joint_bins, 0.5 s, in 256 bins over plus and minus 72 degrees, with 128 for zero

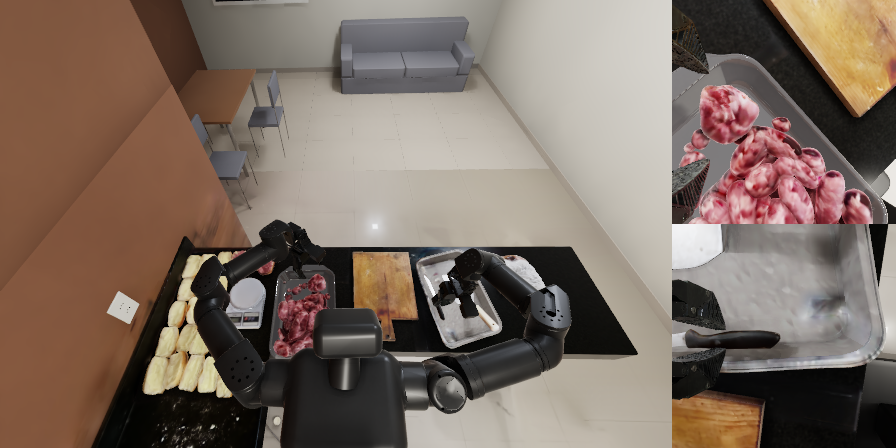R joints 65 -106 -52 -95 54 -68 23, 348 -402 63, -2 10 -100, -13 99 10, 20. L joints -84 45 -86 -94 8 8 -85, 459 137 132, -17 -20 -97, -77 64 0, 82. Camera -96 -4 1180, 62 3 -79, 2 -100 -3

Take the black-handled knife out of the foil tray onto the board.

133 99 127 131 100 143 144 0 128 128 128 128 128 128 128 223
